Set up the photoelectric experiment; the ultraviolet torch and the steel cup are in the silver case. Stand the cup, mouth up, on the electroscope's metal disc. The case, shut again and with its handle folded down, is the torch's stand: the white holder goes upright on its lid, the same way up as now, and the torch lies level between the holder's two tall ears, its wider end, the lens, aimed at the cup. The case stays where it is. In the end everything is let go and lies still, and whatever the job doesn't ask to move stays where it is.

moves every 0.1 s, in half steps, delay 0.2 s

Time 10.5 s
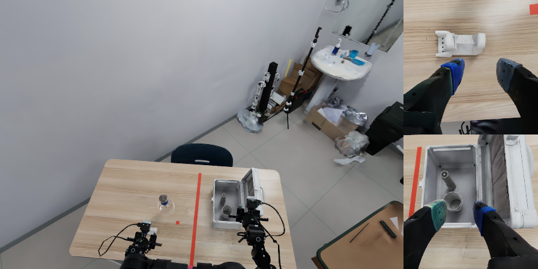C551 R545741338503568573600503494028e560731255 L435787319509582557599501483035e427735236

R449620543480496501494
R459614541482498501494
R468600534484500501494
R470586530486500501500
R480560523492498501500
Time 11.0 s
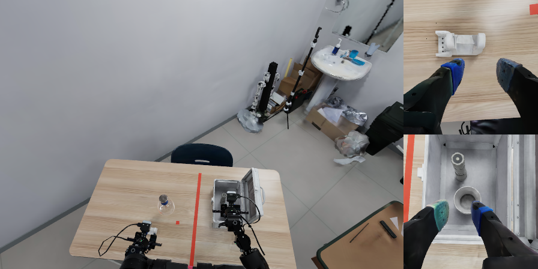C551 R533767349502579562600500496022e554737268 L435787319509582557599501483035e427735236

R483544515494498500500
R492522507e480510507
R494508502e486508503
hold
hold
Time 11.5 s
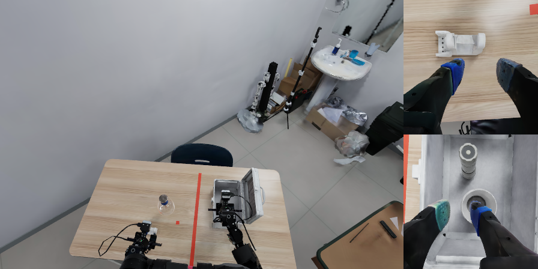C551 R529776353501581559600500497021e548740272 L435787319509582557599501483035e427735236

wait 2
R500518500
R502536500
R504552496
R502560494
R500556496
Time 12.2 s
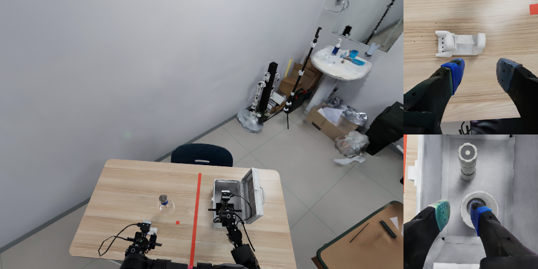C551 R530781353502580560600500497021e547741271 L435787319509582557599501483035e427735236

R498548496
R496540496
R496538494
R496524494
R496510496
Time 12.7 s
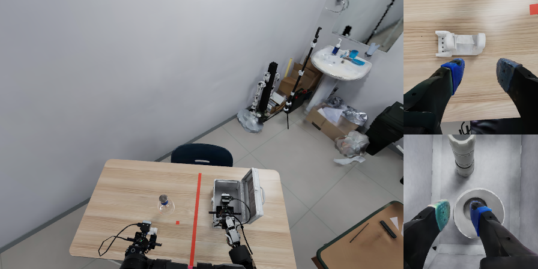C551 R531792354503580559600500496021e544742270 L435787319509582557599501483035e427735236

R496502498
R496502498
R494502498
R496502498
hold
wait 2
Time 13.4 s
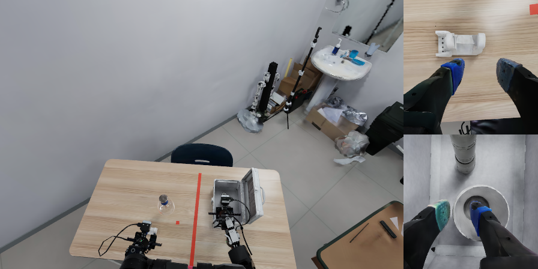C551 R531793353502581559600500497021e543742270 L435787319509582557599501483035e427735236

R496502500500500500489
R494504500500500500489
R496502500500500500484
R500500500500500500490
R500500500500500500494
R502498502500500498494
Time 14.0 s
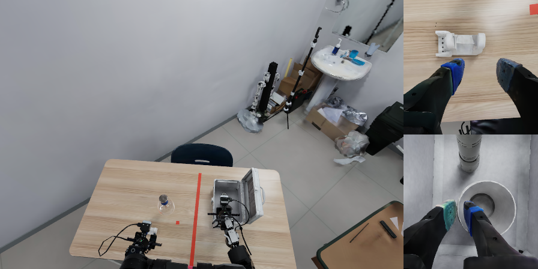C551 R529794353501581559600501497007e543742270 L435787319509582557599501483035e427735236

R502498502500502498494
R500480500
R500460500
R502420504
R504390506
R503366512506498500494
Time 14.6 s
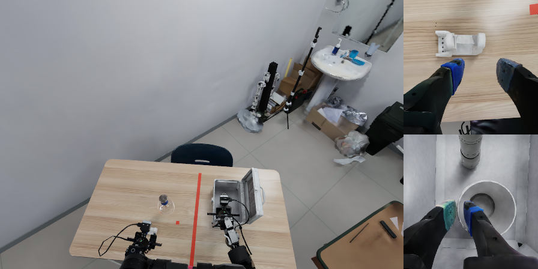C551 R529789350502583555600500497007e545741271 L435787319509582557599501483035e427735236

R505354516508500499494
R473372514508486499494
R437392510508468499494
R398436505506450500494
R372466502504440502494
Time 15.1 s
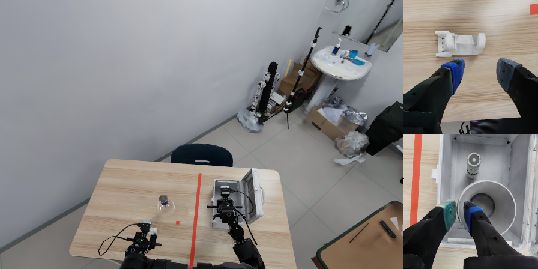C551 R524760352497583556600499506007e549737278 L435787319509582557599501483035e427735236

R362484499502436502494
R368482501502436500494
R370484503502438500494e466478560
R368484503502438502494e460470565
R374486502502440500494
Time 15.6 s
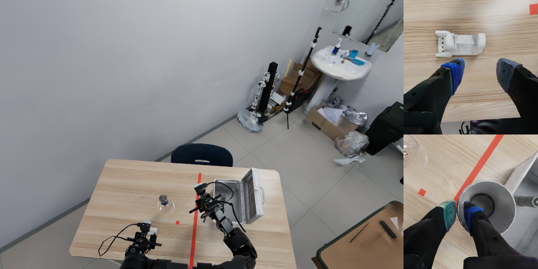C551 R491755351466582547582501558007e541735290 L435787319509582557599501483035e427735236

R376484502502442500494
R392486503502448500494
R408488502502456500494e455454549
R436492502502470500494e473456540
R456492505502478498494
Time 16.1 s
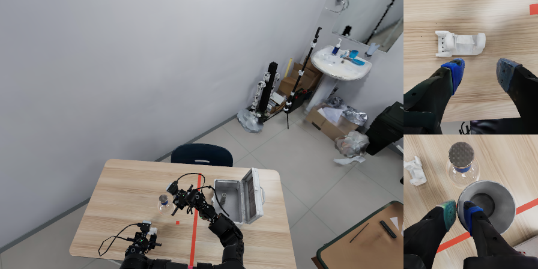C551 R462752350447581525544501590007e529728302 L435787319509582557599501483035e427735236

R478496505502490498494
R490494505
R498496502
R498494502
R498494502
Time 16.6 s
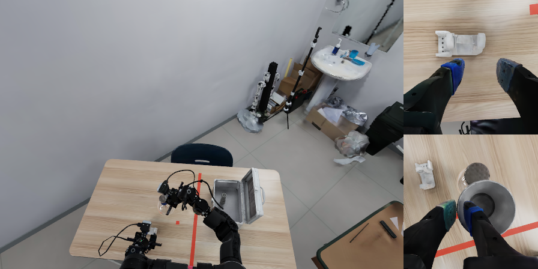C551 R456752350446582521536500593007e525723307 L435787319509582557599501483035e427735236

R498496502
R498496502
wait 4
R482500505498500502494
R467502512496502506494
R451502515497504508494
R447506520496506506494
R459512515496504504494e471476512
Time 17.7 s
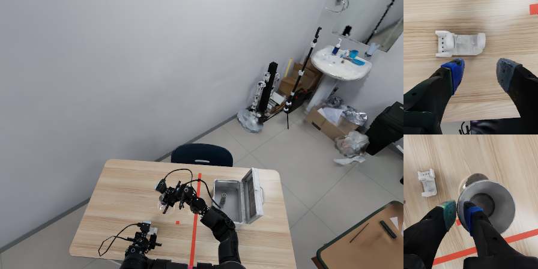C551 R450752352443580521537503593007e521721308 L435787319509582557599501483035e427735236

R477520510e491472515
R497526508
R504526506
R506516502
R504508500
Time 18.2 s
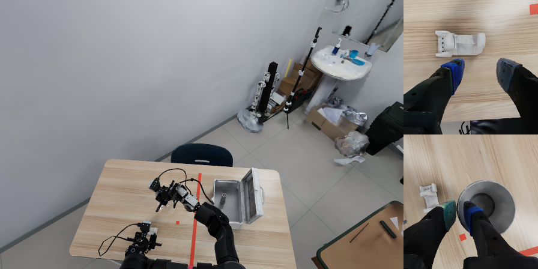C551 R443755354442579520538504593007e516717310 L435787319509582557599501483035e427735236

R504506500
R504506502
R504504500
R504504500
R504504500
R504504502
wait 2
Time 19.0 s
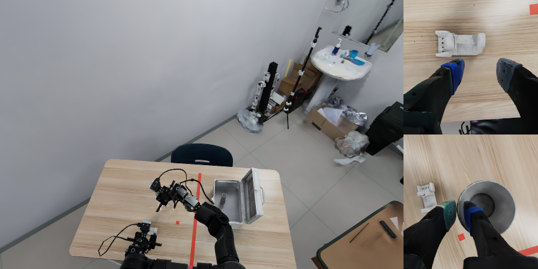C551 R443756354442579521538504592007e517717310 L435787319509582557599501483035e427735236

hold
R500500500500500502514
R500500500500500502514
R500500500500500502511
hold
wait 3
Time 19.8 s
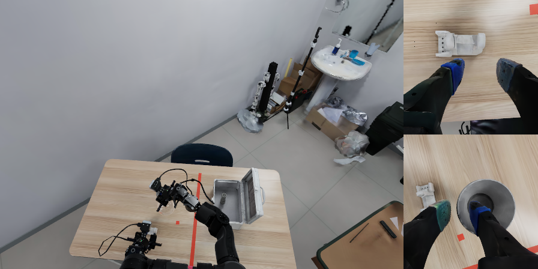C551 R444756355442578521539504592019e518716310 L435787319509582557599501483035e427735236

R500480500
R500458500
R526440496
R554428498
R580454499
R584474494
R568490494e564498492
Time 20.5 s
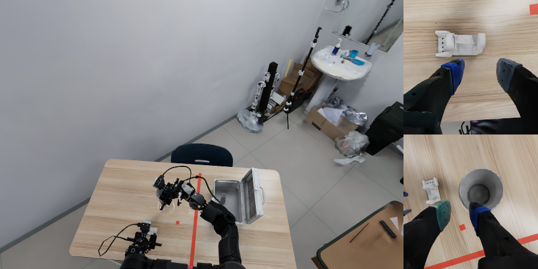C551 R453745354441578521539505592019e525715311 L435787319509582557599501483035e427735236

R548494493e546496493
R520496495
R504498496
hold
hold
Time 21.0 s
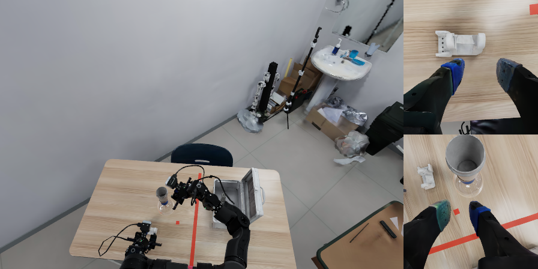C551 R464744353441578521539505592019e536716309 L435787319509582557599501483035e427735236

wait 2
R500498502502500500500e498502500
R503496512502506506500e498512494
R506492526505514512500e499526486
R516494537507522518500e499540478
R531496548509528521500e498550470
R552504555507536522500e497556460
R580518559505546518500e497558454
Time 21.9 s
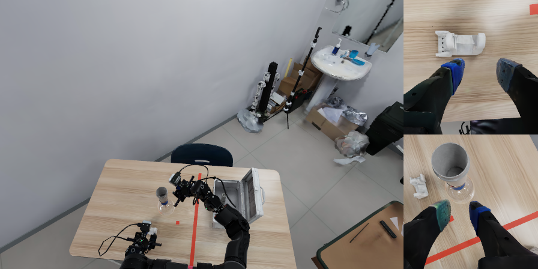C551 R467742360438570534550503586019e536722305 L435787319509582557599501483035e427735236

R606534557505552514500e496558446
R629552548503556510500e498556440
R650568532498558504500e498552436
R663578513494558498500e498544436
R664582493491554493500e496536438
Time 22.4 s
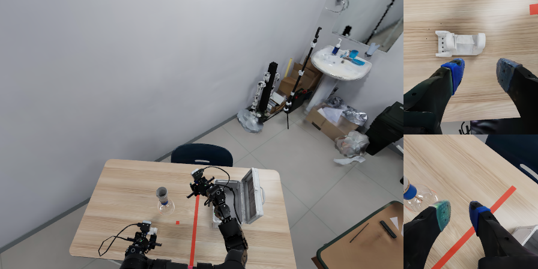C551 R495751373453563562582506556019e535735292 L435787319509582557599501483035e427735236

R653578478489548489500e496530444
R632568467489542489500e497522452
R600552467493532490500e497516462
R561532476496518494500e500510474
R525512490498508498500e499504490
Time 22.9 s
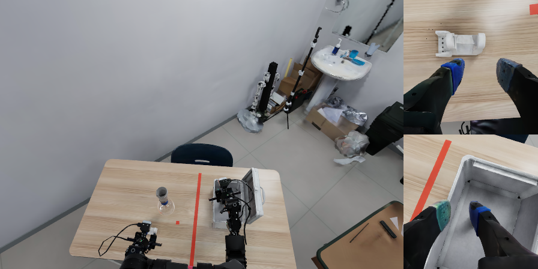C551 R529769369485571569598500521019e535742281 L435787319509582557599501483035e427735236

R510500499
R504498500
hold
hold
hold
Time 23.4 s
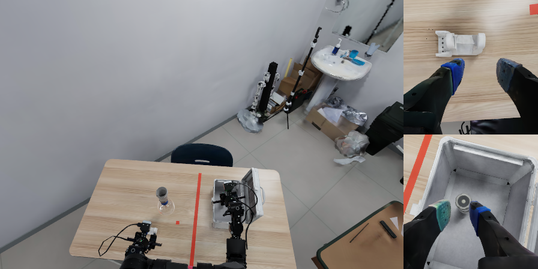C551 R532771367488571569598500518019e535743278 L435787319509582557599501483035e427735236

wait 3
R500516506500500500511
R499532512500500500511
R497556512498500500520
R493562514498498502514
R490562507496498502509
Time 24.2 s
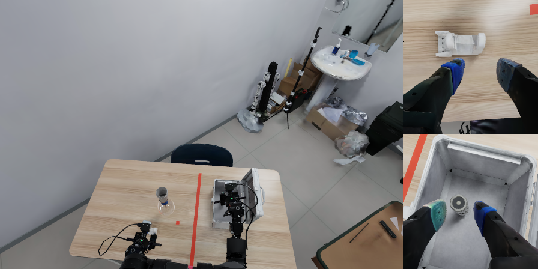C551 R534776369489570570599499516035e534743279 L435787319509582557599501483035e427735236

R494556502
R492548499
R494542498
R492524499
R492510499
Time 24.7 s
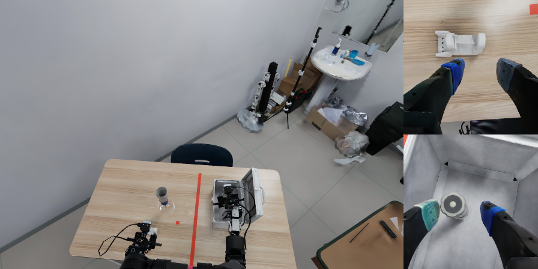C551 R534788370489571569599500516043e534743280 L435787319509582557599501483035e427735236

R492502501
R492502501
R494502500
R496500500
hold
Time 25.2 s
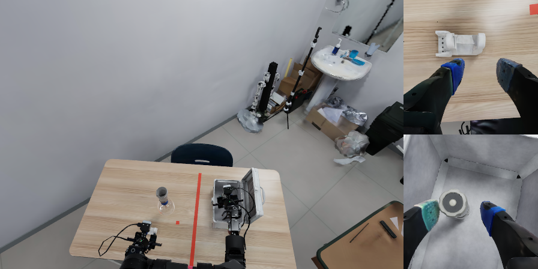C551 R533789370488571569599500517043e534742281 L435787319509582557599501483035e427735236

hold
R498500502500500500489
R496500502500500500489
R496500502500500500461
R500500500500500498466
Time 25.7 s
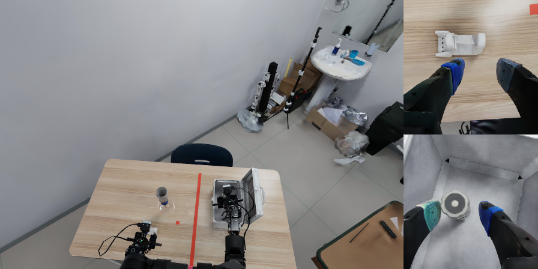C551 R532789370488571569598500517034e533742281 L435787319509582557599501483035e427735236

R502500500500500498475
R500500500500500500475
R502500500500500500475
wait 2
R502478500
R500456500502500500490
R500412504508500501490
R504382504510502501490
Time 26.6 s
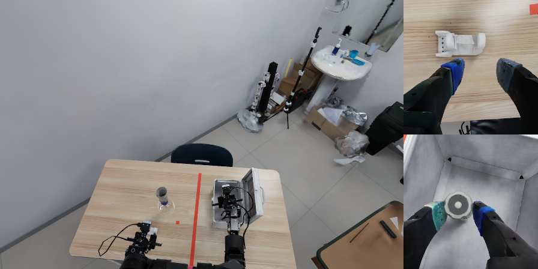C551 R531786370488573568598499519027e533742281 L435787319509582557599501483035e427735236

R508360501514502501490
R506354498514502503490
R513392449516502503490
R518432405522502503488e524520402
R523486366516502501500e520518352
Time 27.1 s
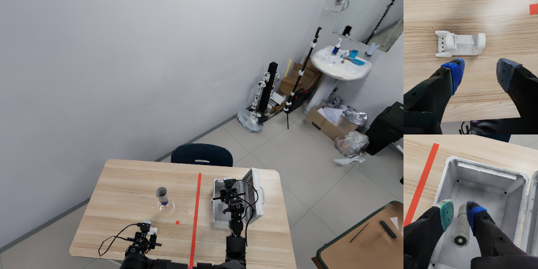C551 R531755368486564576598500518000e535743276 L435787319509582557599501483035e427735236

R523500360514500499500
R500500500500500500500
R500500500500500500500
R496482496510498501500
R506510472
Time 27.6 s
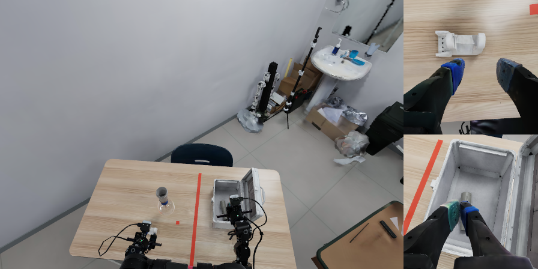C551 R534752352485556582598501518000e537745257 L435787319509582557599501483035e427735236

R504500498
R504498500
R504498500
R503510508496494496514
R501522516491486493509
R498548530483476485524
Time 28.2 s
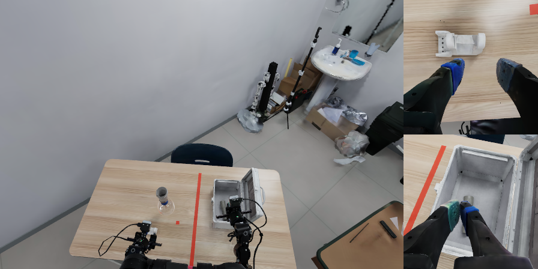C551 R534754348485558580598500519003e538745258 L435787319509582557599501483035e427735236

R491568539475468480517
R491582547470462476531
R495586550470460474522
R499592542472466478521
R500592532477472483511e518468567
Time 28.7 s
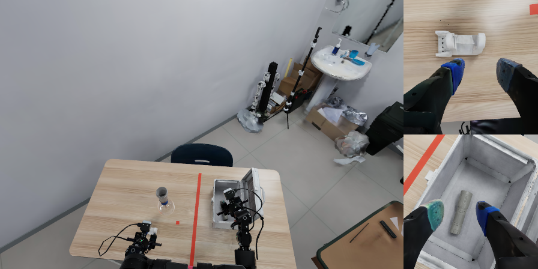C551 R532770358476575562588490547045e544742271 L435787319509582557599501483035e427735236

R501590516481480487506e517472549
R507584508487486489500
R506564504491492493500
R502548500492494497500
R496522502496496498500
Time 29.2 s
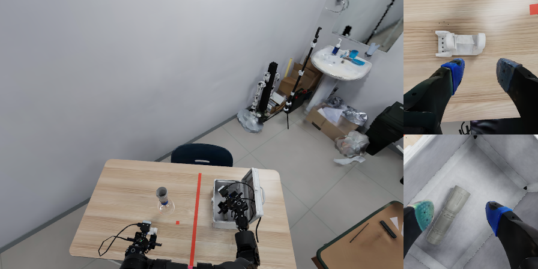C551 R533788363475584549578487561055e546737284 L435787319509582557599501483035e427735236

R498508500e507492508
Re508494503
hold
hold
hold
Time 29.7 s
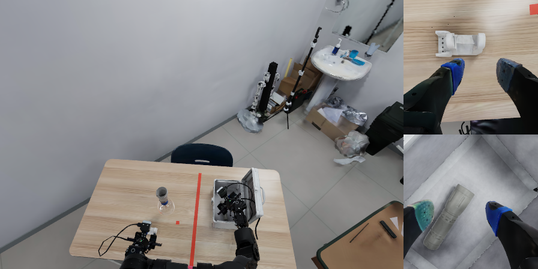C551 R532793363475585546576488564055e546735287 L435787319509582557599501483035e427735236

hold
R500516500
R498530502
R496536500
R490534501
R494530500
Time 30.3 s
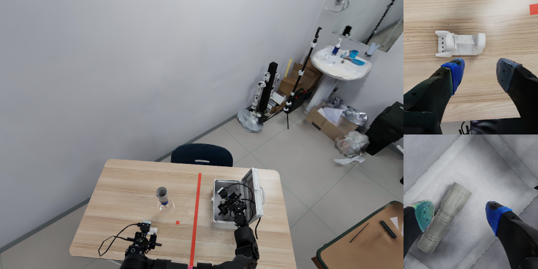C551 R532797364475585546576488564055e545735288 L435787319509582557599501483035e427735236

R496530498
R498530498
R498530498
R496528498
R496528498
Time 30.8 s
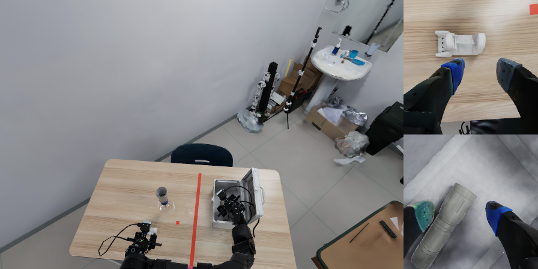C551 R532804364475585546576488564055e542734292 L435787319509582557599501483035e427735236

R496518498
R498506498
hold
R496500500
R496500500
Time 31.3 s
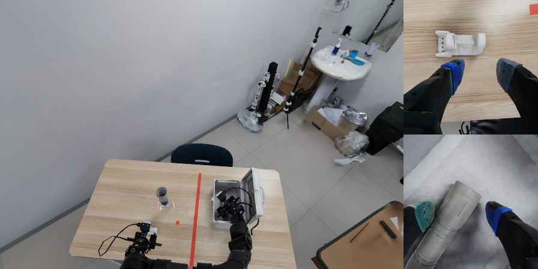C551 R532807364475585546576488564055e539733295 L435787319509582557599501483035e427735236

hold
R498500500500502502491
R498500500500502502491
R498500500500500500494
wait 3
R498500500500500500491
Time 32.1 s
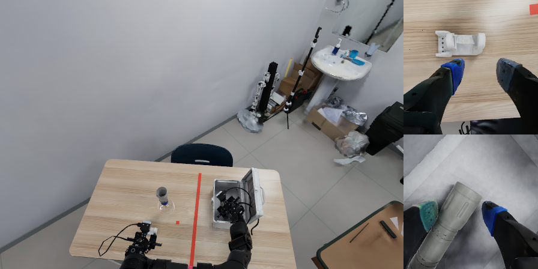C551 R532807364475585546576488563047e539733295 L435787319509582557599501483035e427735236

R498500500500500500491
R500500500500500500494
hold
hold
hold
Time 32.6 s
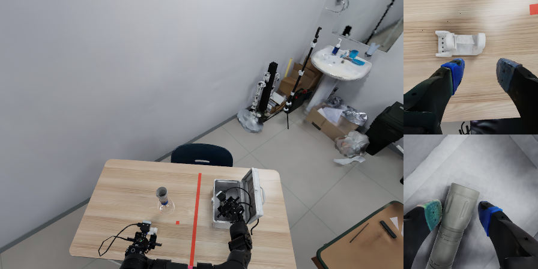C551 R532807364475585546576488564039e539733295 L435787319509582557599501483035e427735236

R500500500500500500488
R500500500500500500488
R500500500500500500492
R500500500500500500494
R500500500500500500494
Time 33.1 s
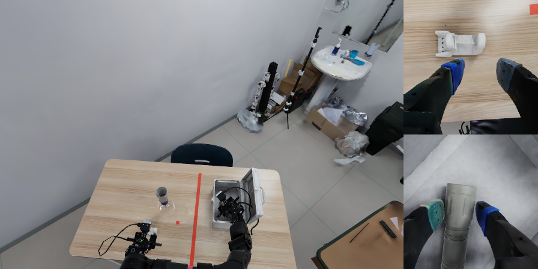C551 R532807364475585546576488564033e539733295 L435787319509582557599501483035e427735236

R500500500500500500494
R500500500500500500468
hold
hold
hold
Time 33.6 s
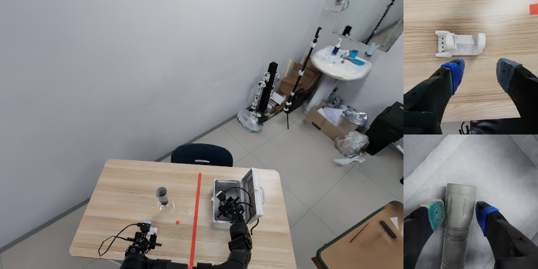C551 R532807364475585546576488564033e540733294 L435787319509582557599501483035e427735236

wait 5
R500484500
R500468500
R500450504
R500448504
R498444504
R500442502
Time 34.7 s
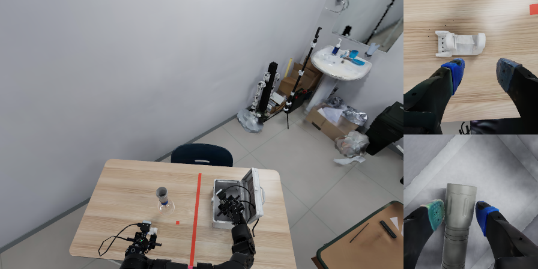C551 R532800364476586545577488563033e544734290 L435787319509582557599501483035e427735236

R500418500e537490482
R500396498e543484483
R503382480
R496376464
R501422422
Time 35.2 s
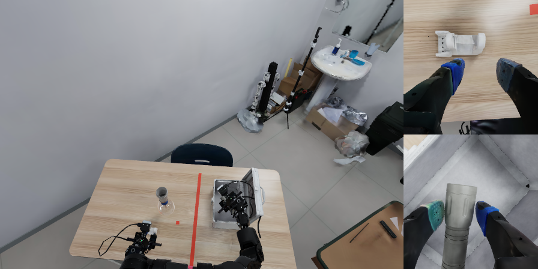C551 R531779362476586545577489563033e552733282 L435787319509582557599501483035e427735236

R500470384
R502506356e558478374
R499504358e554456372
R499514366
R497528366
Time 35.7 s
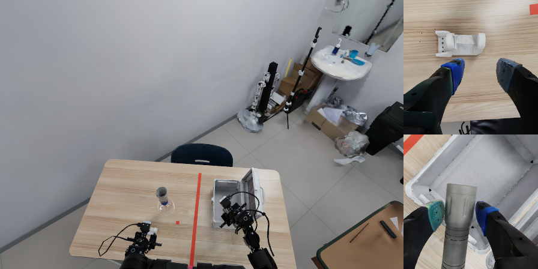C551 R533770335476585546577488562033e562730261 L435787319509582557599501483035e427735236

R500574406
R498612444
R498628472
R497624482494500502490
R500594494
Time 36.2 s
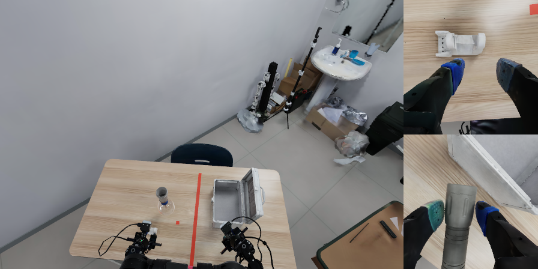C551 R532789315476585547577487563033e563725244 L435787319509582557599501483035e427735236

R502572498
R500548498
R498534498
R498526500
R498524500
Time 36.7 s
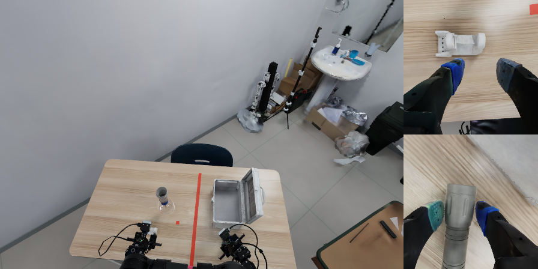C551 R532806314475585546577488563033e557732245 L435787319509582557599501483035e427735236

R498516498500500500514
R498506500
hold
R498502500500500500492
R498502498500500500490
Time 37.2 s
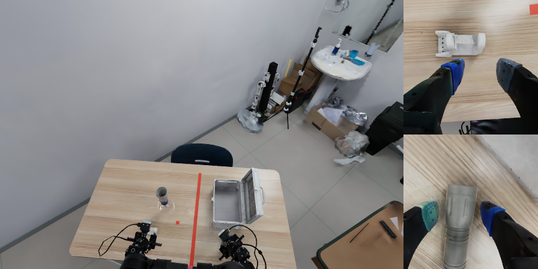C551 R532809314475585546577488563045e556734246 L435787319509582557599501483035e427735236

R498502498500498500493
hold
hold
hold
hold
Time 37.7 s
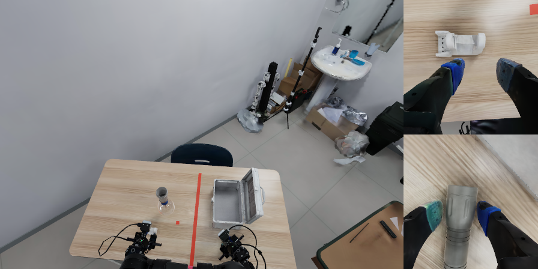C551 R532809314475585546577488563036e556734246 L435787319509582557599501483035e427735237

hold
R500500500500500500513 L505514508
R500500500500500500513 L507528516
R500478500500500500508 L512540525500498500500
R502456498 L512542531
R516416505511510507500 L512538533
R532392506517518513500 L508532532
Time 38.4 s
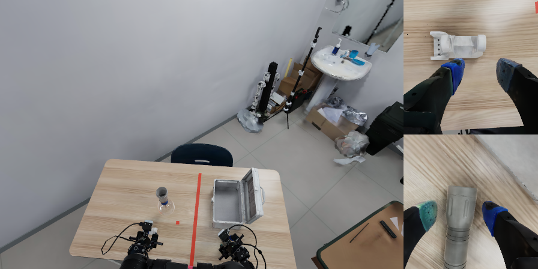C551 R531805314475585546576488564048e558731244 L436794322509583556599501484035e428738241

R561382512529532520510 L506526528
R575384519540544529510 L506524524
R589390516542550531513 L503514516
R591390516542550533509 L503504508
R591390516544550533512
